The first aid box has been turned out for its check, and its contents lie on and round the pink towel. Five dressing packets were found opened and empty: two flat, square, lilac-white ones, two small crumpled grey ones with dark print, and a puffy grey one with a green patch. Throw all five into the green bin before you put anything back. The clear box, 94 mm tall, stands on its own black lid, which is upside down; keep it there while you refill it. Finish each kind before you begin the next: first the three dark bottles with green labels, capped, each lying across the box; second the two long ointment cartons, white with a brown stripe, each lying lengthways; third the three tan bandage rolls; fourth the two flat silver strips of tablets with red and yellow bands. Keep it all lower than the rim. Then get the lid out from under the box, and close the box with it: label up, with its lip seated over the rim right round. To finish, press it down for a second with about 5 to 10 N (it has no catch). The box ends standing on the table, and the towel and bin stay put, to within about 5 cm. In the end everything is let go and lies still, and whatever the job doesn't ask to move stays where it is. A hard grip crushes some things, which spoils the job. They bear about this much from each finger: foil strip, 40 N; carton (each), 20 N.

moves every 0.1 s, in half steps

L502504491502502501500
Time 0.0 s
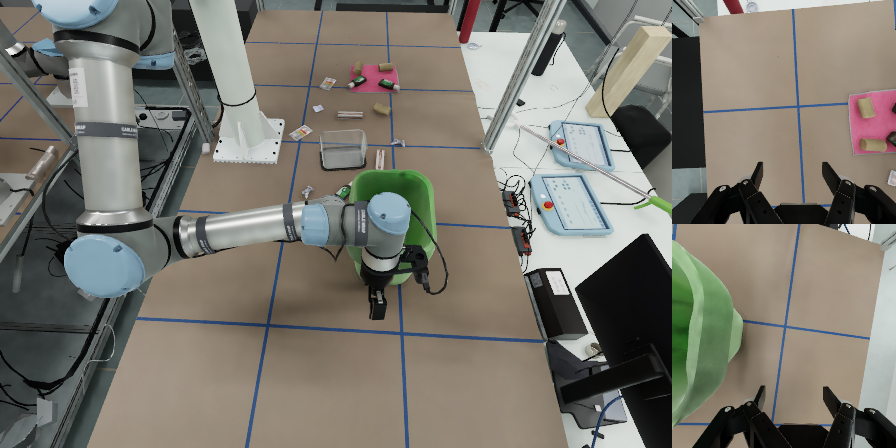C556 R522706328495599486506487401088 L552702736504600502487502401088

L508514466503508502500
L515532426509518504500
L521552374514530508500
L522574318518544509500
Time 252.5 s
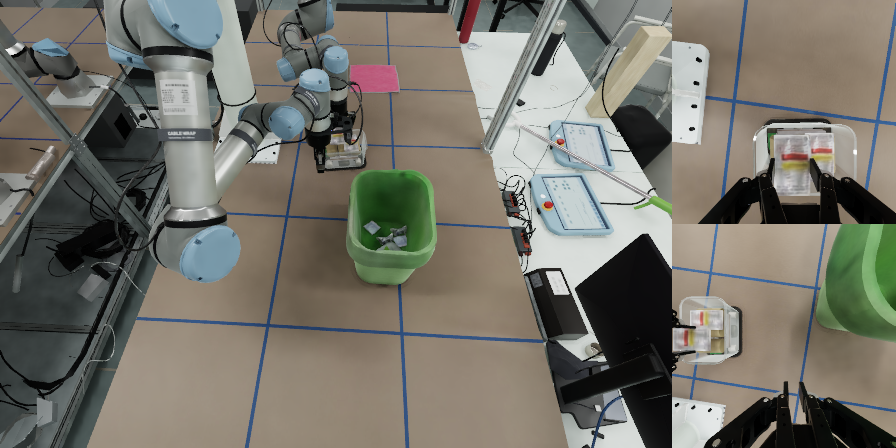C556 R489712445500600500508500400020 L504732506500600500600500507055

L491502488
L495502494
L495500496
hold
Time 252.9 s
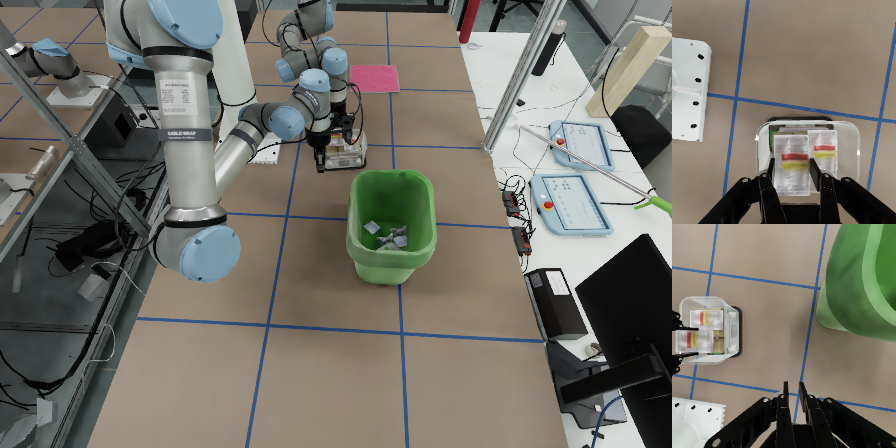C556 R489712445500600500508500400020 L503732505500600500600500507055

hold
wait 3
L502510501
L502520501
L499526502501498498500
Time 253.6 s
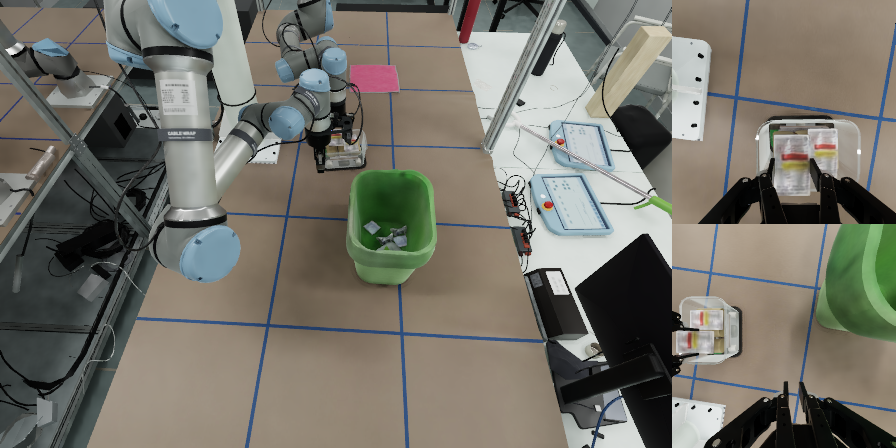C556 R489712445500600500508500400020 L502732504500600499600500507055

L500532503
L499534504
L500532503
L500532503
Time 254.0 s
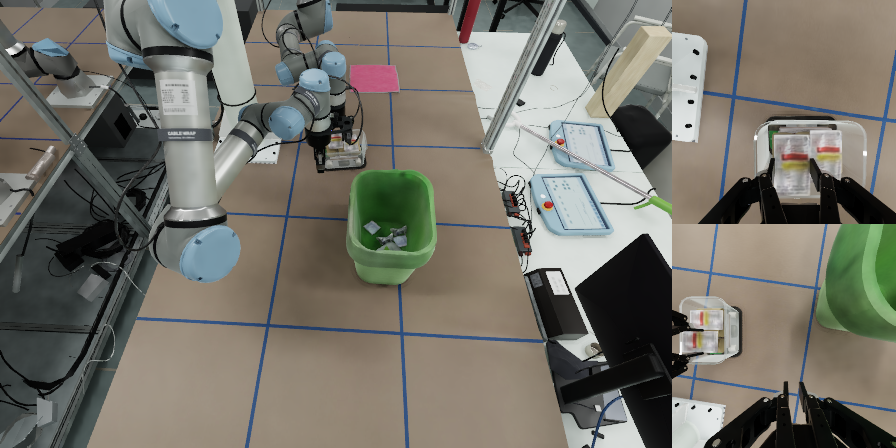C556 R489712445500600500508500400020 L502735504501600500600499508055

L500528503
L500526503
L499520504
L499516504
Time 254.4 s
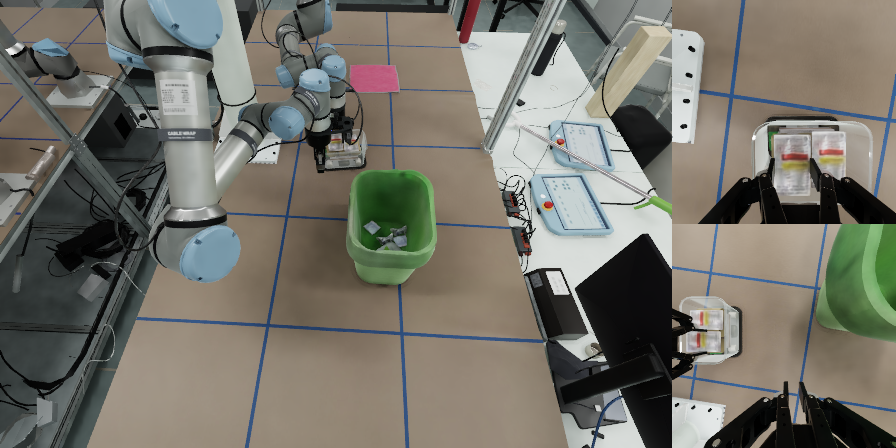C556 R489712445500600500508500400020 L502738504501600500600499508055

L499512504
L501510506
L502506504500498500510
L502506504500500500510
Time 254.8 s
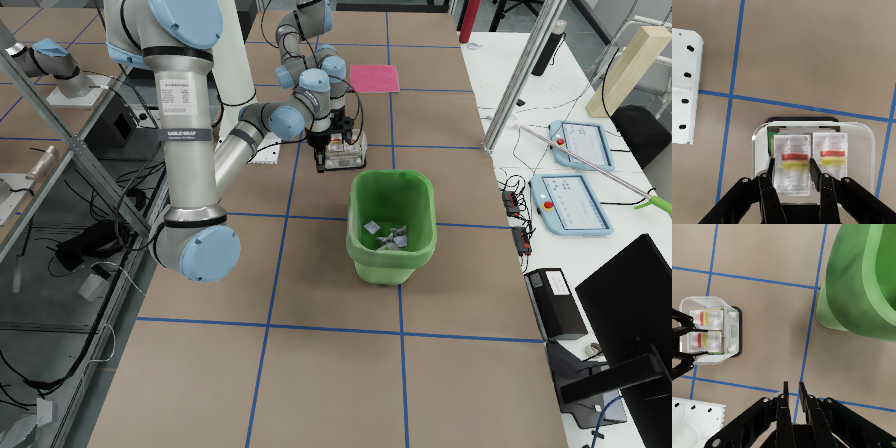C556 R489712445500600500508500400020 L502738504501600500600499508055

L500504503500500500510
L500502503500500500510
L500488503
L500474500
